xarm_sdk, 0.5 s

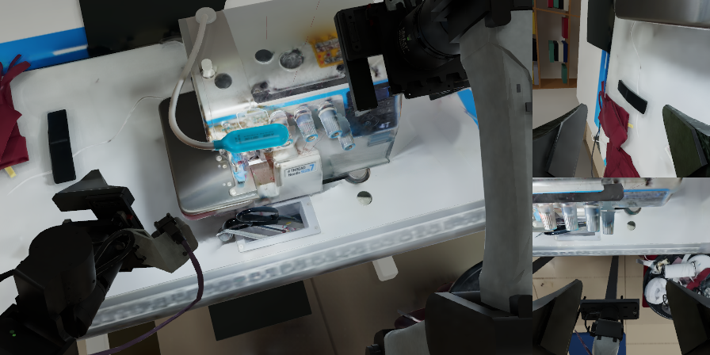R 273 -300 316, 46 -1 -89, -2 -100 0, 87. L 314 60 162, 83 -44 -34, -45 -17 -88, 77. Camera -28 -64 779, 45 -13 -88, -27 -96 0
right.set_servo_cartesian([272.8, -300.2, 315.9, 180.0, -27.4, -1.3])
right.set_gripper_position(850)
left.set_servo_cartesian([313.6, 59.8, 161.9, -111.2, -19.4, -110.3])
left.set_gripper_position(752)

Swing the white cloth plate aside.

left.set_servo_cartesian([277.9, 3.0, 150.6, -99.1, -2.4, -129.1])
left.set_gripper_position(739)
